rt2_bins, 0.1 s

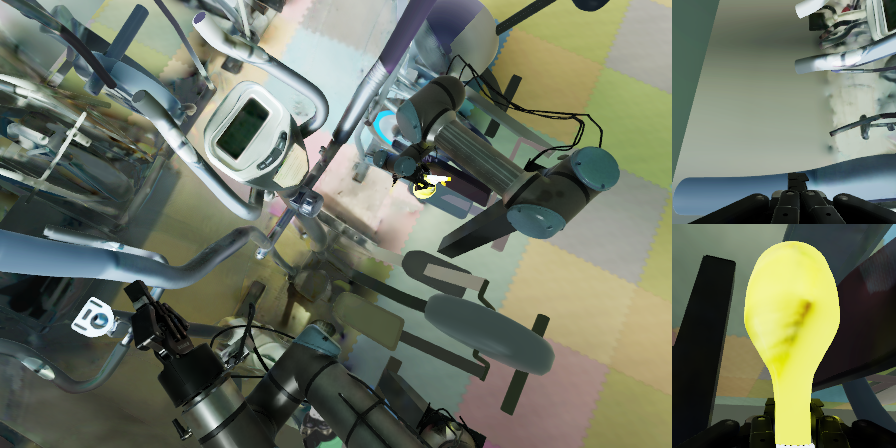R 270 -510 469, -81 -24 -53, 27 -96 3, 30. L 675 296 1522, 89 -45 9, 8 -3 -100, 1. Camera 410 191 2052, 10 -20 -97, -89 -45 0

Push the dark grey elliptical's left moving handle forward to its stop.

0 127 122 117 126 133 141 254 128 128 128 128 128 128 254
